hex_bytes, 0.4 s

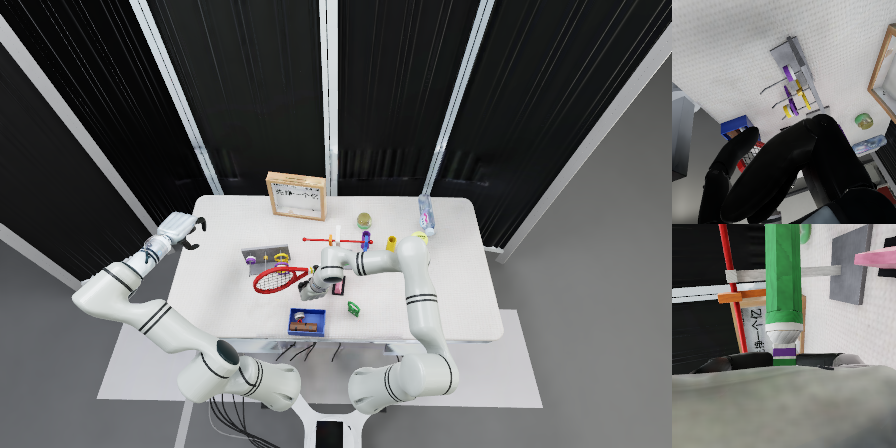R -77 1093 560, 10 29 95, -7 96 -28, 19, tips -15 98 107, -32 117 133, -29 87 77, -41 86 60, -60 81 54. L -435 974 614, 51 86 6, 29 -24 93, 45, tips 19 90 118, 42 126 140, 36 84 80, 49 85 63, 64 81 53. Camera 1255, 0 83 56, 100 1 0

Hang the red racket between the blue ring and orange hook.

7C78CE966840908892FFF800800800800800800800800800800800800800800800800800800800800800824800800800800800800800800800800800800800800800
